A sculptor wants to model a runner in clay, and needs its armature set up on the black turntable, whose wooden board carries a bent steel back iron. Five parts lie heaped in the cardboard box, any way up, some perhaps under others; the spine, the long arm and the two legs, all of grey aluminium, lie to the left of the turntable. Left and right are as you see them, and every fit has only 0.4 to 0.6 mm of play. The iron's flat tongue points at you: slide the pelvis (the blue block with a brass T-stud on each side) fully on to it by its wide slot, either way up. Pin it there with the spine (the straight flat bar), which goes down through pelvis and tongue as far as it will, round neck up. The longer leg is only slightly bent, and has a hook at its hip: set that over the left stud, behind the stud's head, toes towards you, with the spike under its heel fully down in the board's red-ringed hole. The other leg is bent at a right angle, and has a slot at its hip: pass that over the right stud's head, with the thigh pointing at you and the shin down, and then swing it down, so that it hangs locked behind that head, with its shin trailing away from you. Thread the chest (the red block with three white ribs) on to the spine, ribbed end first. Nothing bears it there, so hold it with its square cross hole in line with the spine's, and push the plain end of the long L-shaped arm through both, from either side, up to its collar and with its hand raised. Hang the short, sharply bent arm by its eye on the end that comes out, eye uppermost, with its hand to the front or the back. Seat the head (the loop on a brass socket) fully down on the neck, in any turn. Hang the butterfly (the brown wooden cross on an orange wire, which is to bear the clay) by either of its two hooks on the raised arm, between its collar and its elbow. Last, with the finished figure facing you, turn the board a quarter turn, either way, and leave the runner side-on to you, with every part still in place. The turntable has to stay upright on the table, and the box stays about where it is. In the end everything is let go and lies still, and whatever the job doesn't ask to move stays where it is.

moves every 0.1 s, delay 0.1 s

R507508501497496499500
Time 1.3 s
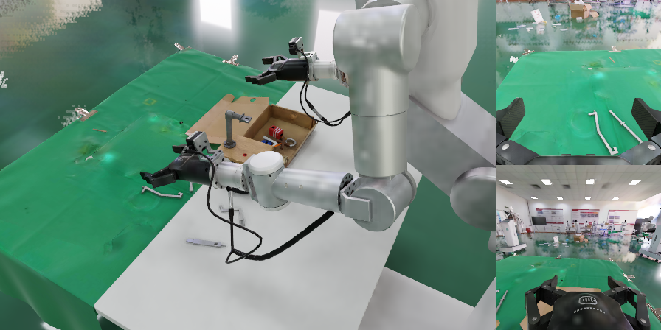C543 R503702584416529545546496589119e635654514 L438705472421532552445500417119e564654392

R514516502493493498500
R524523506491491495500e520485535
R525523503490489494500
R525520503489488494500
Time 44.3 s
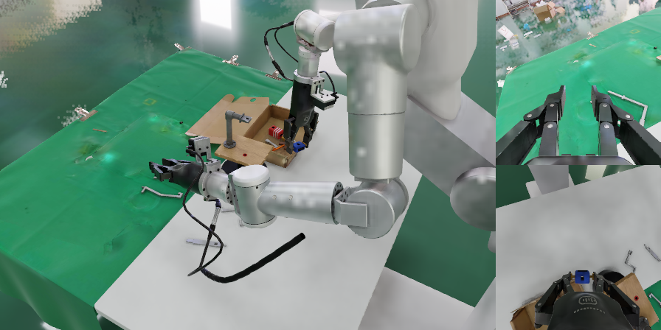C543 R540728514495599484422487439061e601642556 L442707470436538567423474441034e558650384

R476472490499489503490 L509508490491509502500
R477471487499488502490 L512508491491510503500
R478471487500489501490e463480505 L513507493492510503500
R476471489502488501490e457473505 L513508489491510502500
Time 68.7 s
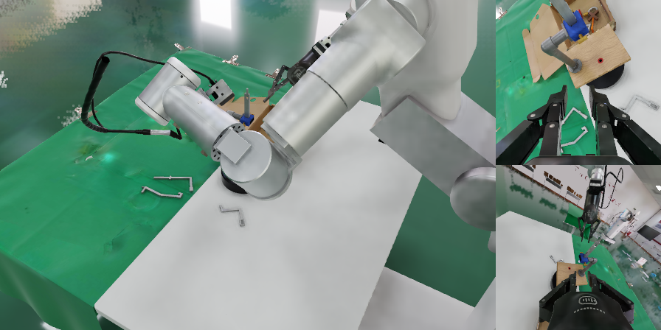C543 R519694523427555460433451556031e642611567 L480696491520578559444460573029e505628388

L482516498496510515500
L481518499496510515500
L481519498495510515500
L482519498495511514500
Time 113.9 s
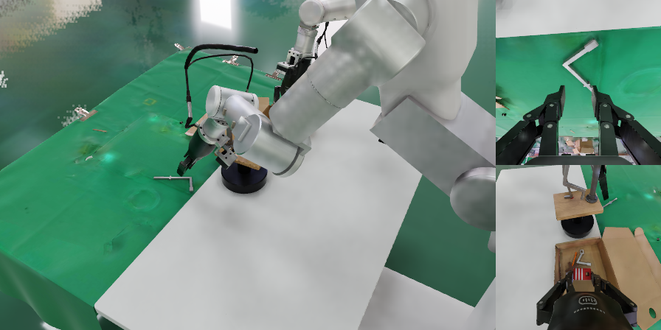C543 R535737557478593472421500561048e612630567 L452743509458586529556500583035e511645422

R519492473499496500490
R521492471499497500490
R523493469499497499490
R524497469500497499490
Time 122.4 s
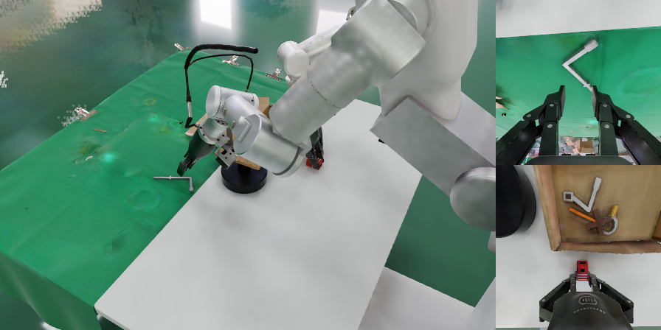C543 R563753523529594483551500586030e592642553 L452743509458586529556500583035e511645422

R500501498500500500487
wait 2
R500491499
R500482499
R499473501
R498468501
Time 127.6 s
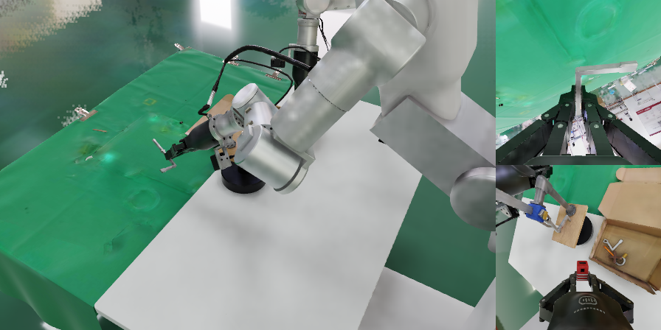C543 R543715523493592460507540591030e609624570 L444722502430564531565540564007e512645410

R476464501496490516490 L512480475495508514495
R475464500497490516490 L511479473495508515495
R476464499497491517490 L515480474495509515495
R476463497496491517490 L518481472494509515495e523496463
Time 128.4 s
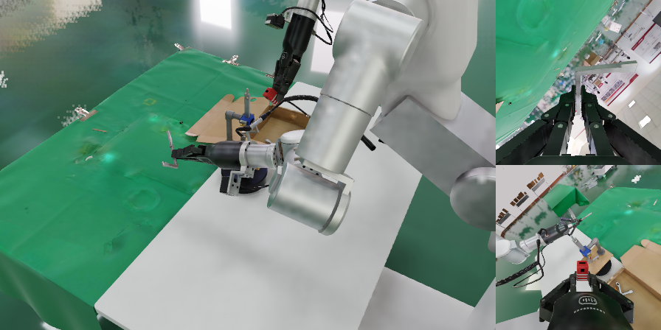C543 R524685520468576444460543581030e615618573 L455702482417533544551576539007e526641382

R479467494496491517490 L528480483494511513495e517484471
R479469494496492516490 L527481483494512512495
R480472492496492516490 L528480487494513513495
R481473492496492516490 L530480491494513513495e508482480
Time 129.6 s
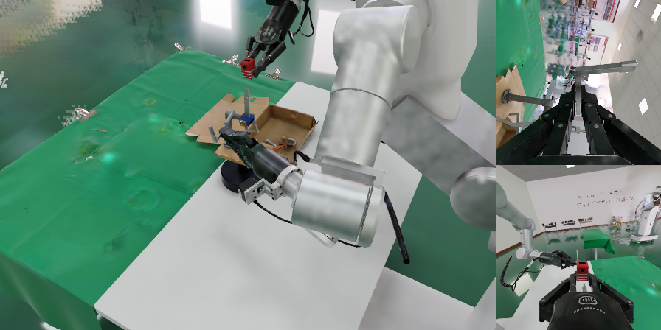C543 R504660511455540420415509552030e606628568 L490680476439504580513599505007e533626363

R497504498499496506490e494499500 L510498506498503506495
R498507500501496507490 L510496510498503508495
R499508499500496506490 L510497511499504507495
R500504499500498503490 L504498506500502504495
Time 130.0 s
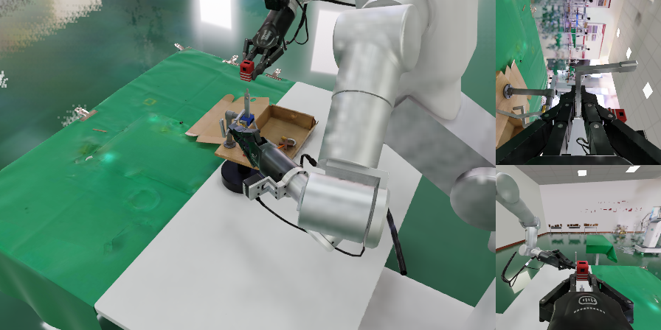C543 R503662510457535417411499546030e603629567 L495679479444501583503600501007e535627363

R500506500 L501499505
R500508500 L503498507e508504500
R500510501e499497502 L503499508e508504500
R500509500500499500490e499496503 L502498507
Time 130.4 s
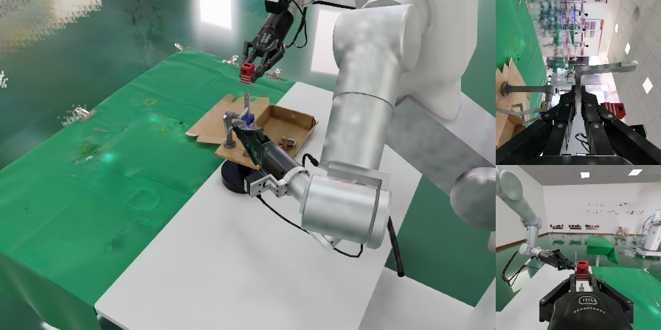C543 R503663510457533416411498545030e602630567 L497680481445500584501600501007e536629364

R501510502 L503498508
R500509501 L503498508
R500506499 L501498506
R501504499 L500497503
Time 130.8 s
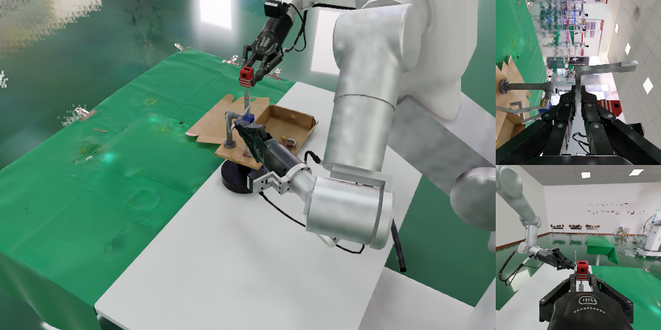C543 R503666510458534416410498544030e601629567 L498680484445500584501600501007e538630365

R501503500 L499497502
R501503500 L499498501
R501502499 L499498501
R501502499 L499498501
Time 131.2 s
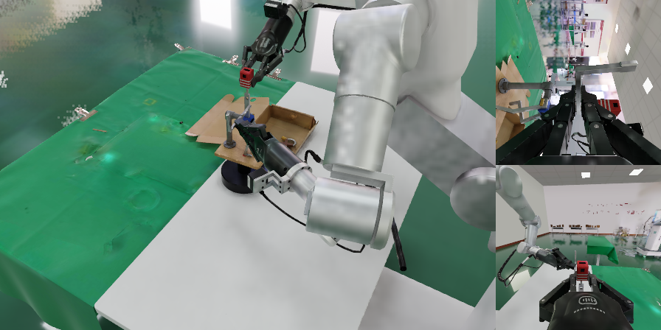C543 R503667510458534416410498544030e601629567 L498680484445500584501600501007e538630365

L499498501
hold
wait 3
R500501500500501501490
R501503501499502500490
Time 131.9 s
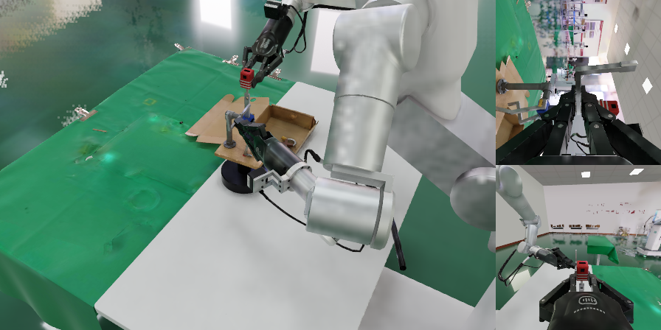C543 R503667510458534416410498544030e601629567 L498679484445499583501600501007e538630365

R501504502
R500503502
R499503501
R499503500
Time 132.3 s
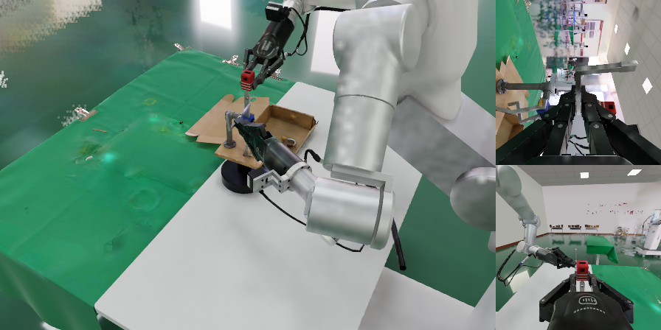C543 R504669510457533416411498545030e602630567 L498679484445499583501600501007e538630365

R499503500
R499504501e501496503
R499506501e501496503
R500508503
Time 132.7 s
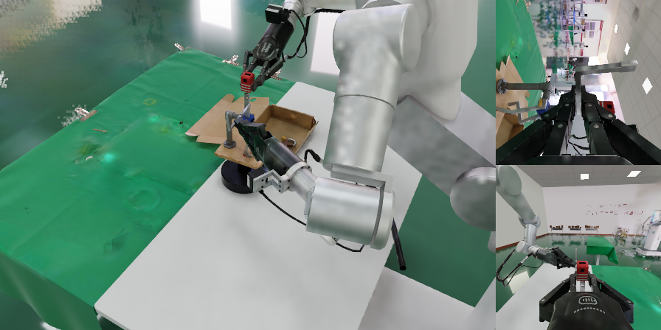C543 R503670510457533416411498545030e602630567 L498679484445499583501600501007e538630365

R499506502
R499504501
R499504500
R500504500
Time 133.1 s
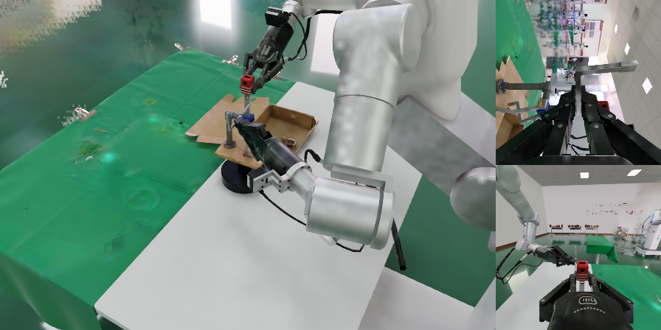C543 R503672510457533416411498545030e602630567 L498679484445499583501600501007e538630365

R500505500
R500505501
R501505501
R501503500
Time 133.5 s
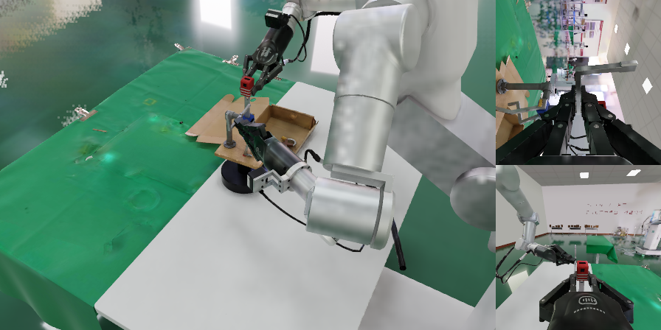C543 R503674510456533416411498546030e601630566 L498679484445499583501600501007e538630365

hold
hold
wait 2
R500503500500500501490
R500506500
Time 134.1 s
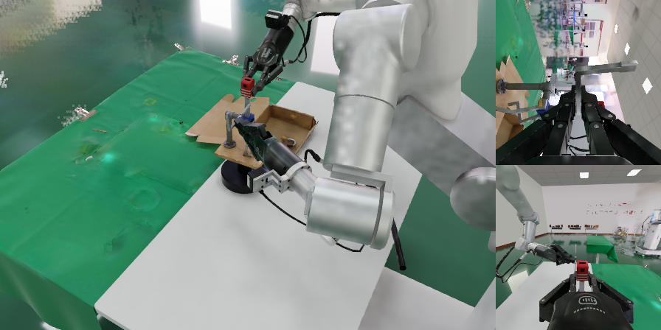C543 R503675510456533416411498545030e601630566 L498679484445499583501600501007e538630365

R500506500
R500505501
R500506500
R500506500
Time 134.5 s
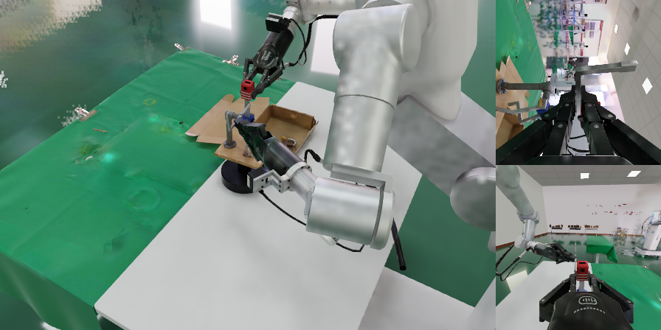C543 R503677511456533416411497546030e601631565 L498679484445499583501600501007e538630365

R500506500
R500507500
R500506500
R501506500e502498502
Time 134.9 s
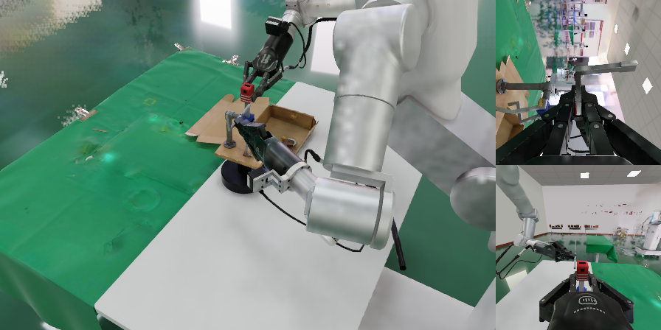C543 R503679511456533416411497546030e600632565 L498679484445499583501600501007e538630365

R500506500e501498502
R500506502
R499505501 L497500502499501501495
R499505501 L495500503
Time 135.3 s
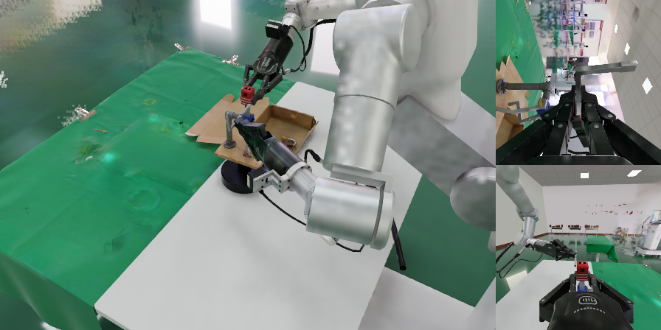C543 R503682510456533416411498545030e599632565 L498679484445499584501600501007e538630365

R499506500 L493499503
R500504500 L495500502
R500504500 L495500502500501501495
R500505500 L494500502
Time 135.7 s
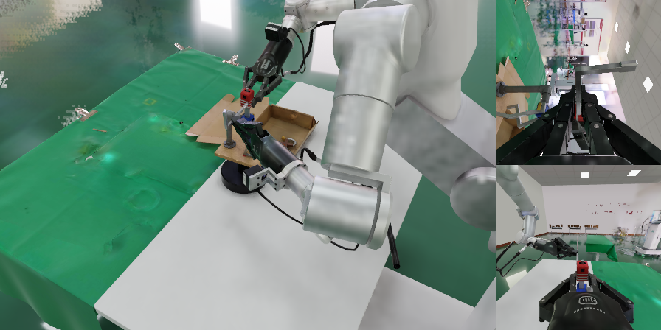C543 R503683510456533416411497546030e599632564 L496679486446499584500600501007e537630365

R500505500 L493501502
R501503500 L495501501
R501504500 L496501503499501501495
R500504500 L496501504
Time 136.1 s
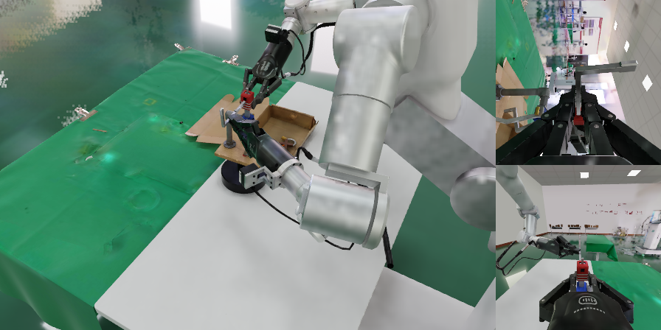C543 R503685510456533416411497546030e598633564 L494679487447499584499600501007e536631366

R500503500e501497502 L497501503
Re502497503
hold
hold
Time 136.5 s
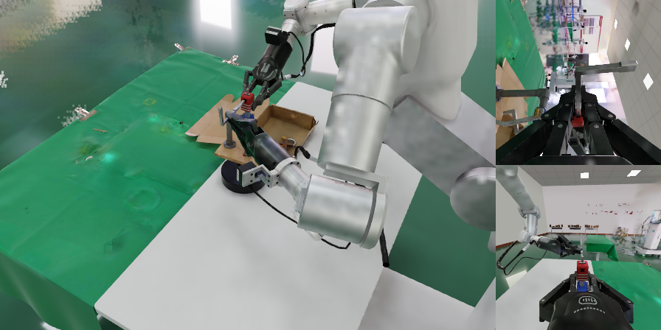C543 R503686510456532416411498545030e598633564 L493679488447499585498600500007e535631366

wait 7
R500499500500501501490
R500499500500500502490
hold
hold
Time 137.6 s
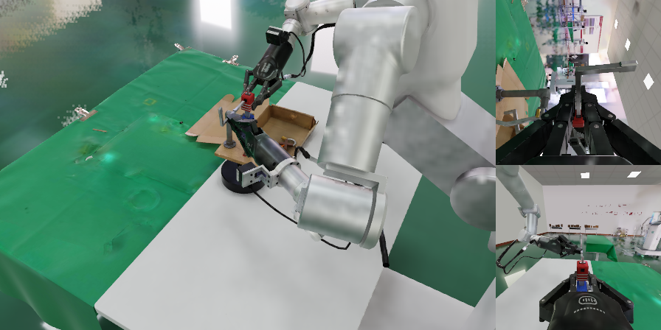C543 R503686510456532416411496545030e598632564 L493679488447499585498600500007e535631366

hold
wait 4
L502499501
L503499503500499501495
L504499504
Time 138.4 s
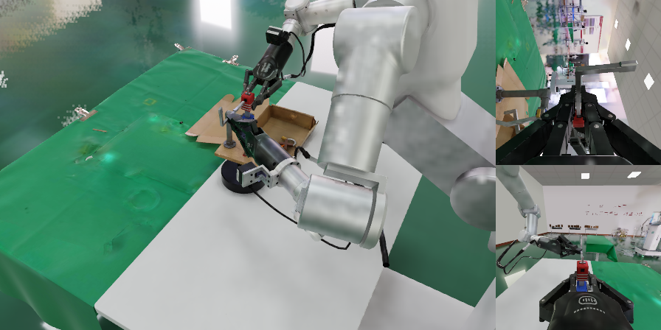C543 R503686511456532416411496545030e598633564 L494679489447499585497600500007e536631366

L503499504
L502499503
L502499503
L502499503
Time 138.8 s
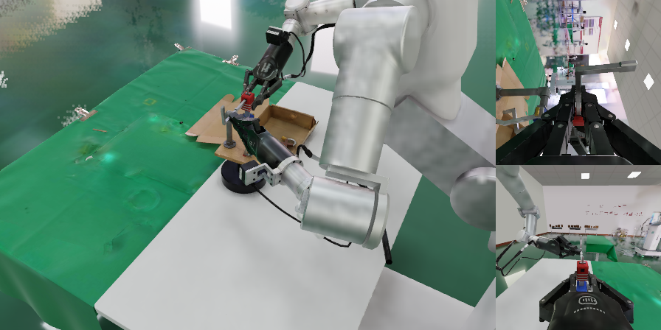C543 R503686511456532416411496545030e598633564 L494679490446499584497600500007e537632367

L502499503
L503499505
L505500508
L506500507
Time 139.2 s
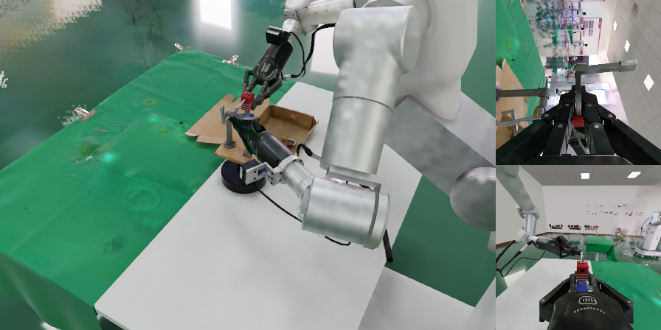C543 R503686511456532416411496546030e598633564 L494679491445498584497600500007e537633367

L500500500500500500495
L500500500
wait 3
L502500501
L503499501
L503498501
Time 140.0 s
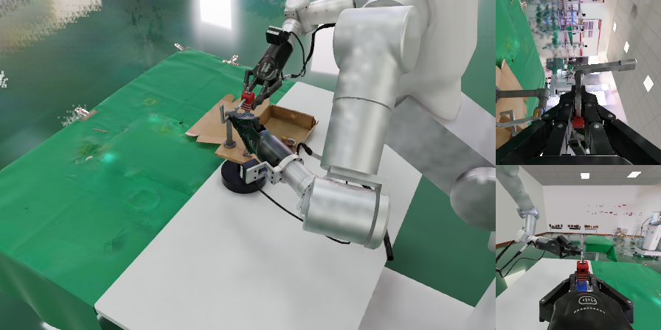C543 R503686511456532416411496546030e598633564 L494679491445498583497600500007e538634368

L503499501
L504500502
L504500502
L503500502
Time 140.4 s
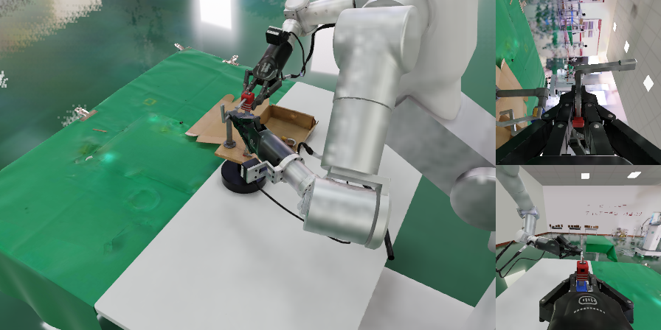C543 R503686510456532416411496545030e598633564 L494679491445498584497600500007e538634368

L502500501
L502500501
L502500501
L502500501
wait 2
L503500502500499499495
L505500504501497499495
L504500504
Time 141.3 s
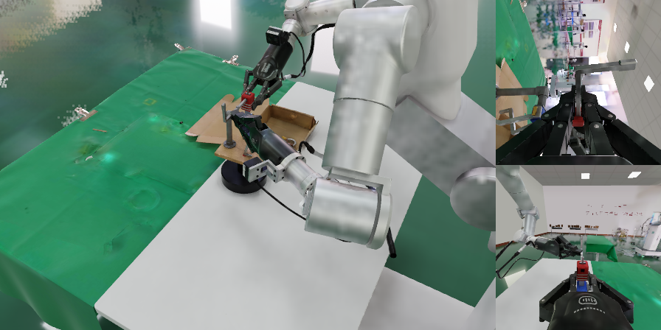C543 R503686510456532416411496545030e598633564 L496679492444498583497600500007e539634368

L501500503
L501500503
L502500505
L501500503
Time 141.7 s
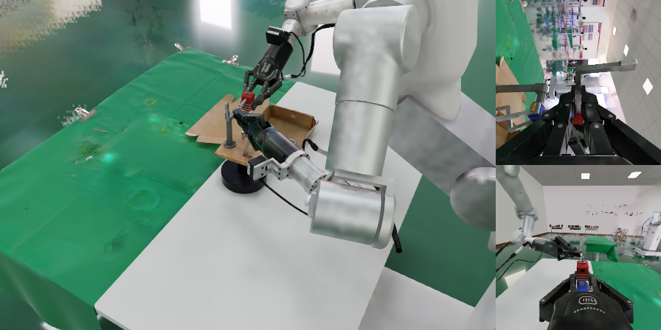C543 R503686510456532416411496545030e598633564 L497679494443498582498600501007e541636369

hold
hold
hold
R500500500500500500515 L500499500498500501495
R500500500500500500515 L501497500497500501495
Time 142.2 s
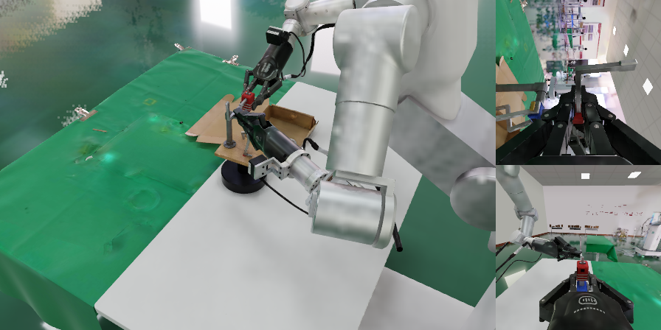C543 R503686510456532416411496545030e598633564 L497679494443498582498600500007e541637370

R500500500500500500512 L501498502
L501499504
L501499505
L502499506
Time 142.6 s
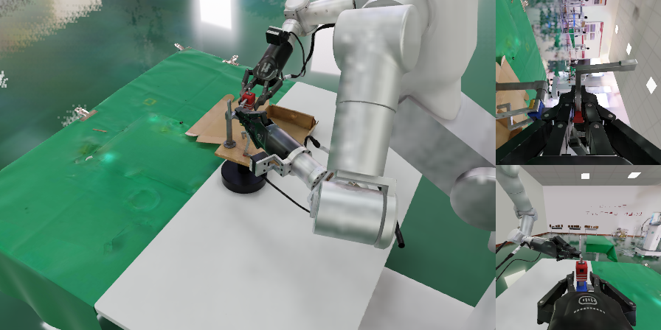C543 R503686510456532416411496545043e598633564 L498678496443500582497600498007e542637369

L502499507
L502500506
L501500506
L502500506
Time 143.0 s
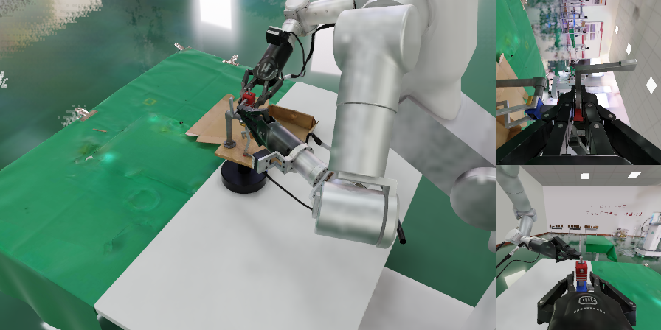C543 R503686510456532416411496545043e598633564 L499678498443500582497600498007e543638370

L502500505
L502500505
L502500506
L502500506
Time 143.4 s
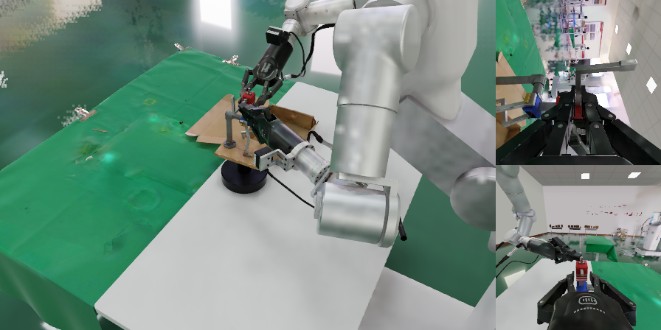C543 R503686510456532416411496545043e598632564 L500679500443500582497600498007e544640372

Re500495504 L501500505
Re500495504 L501500503
R501502502 L501500503
L501500503
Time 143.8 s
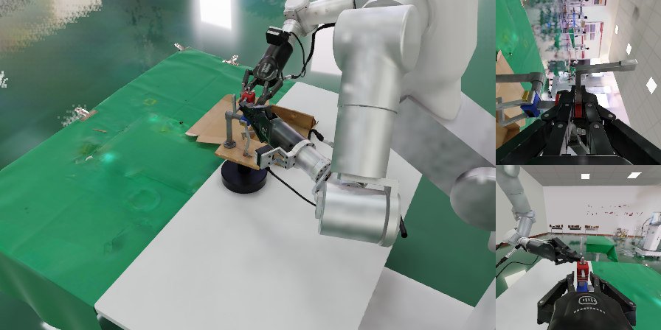C543 R503686510456532416411496545043e598632565 L501679502443500582497600498007e545641373

L501500503
L501500503
L502500502
L502500502
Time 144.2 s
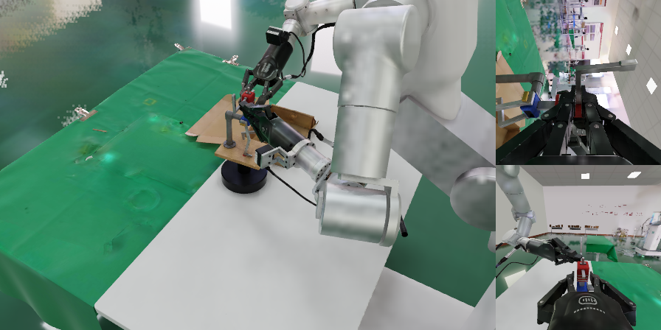C543 R503686510456532416411496545043e598631565 L501679502443500582497600498007e545641373

L502500502
L502500502
L502500502
L502500502
R506496513 L501501500502500499495
R513491525 L499502497505500498495
R515494534508500501486 L500502498503500499495
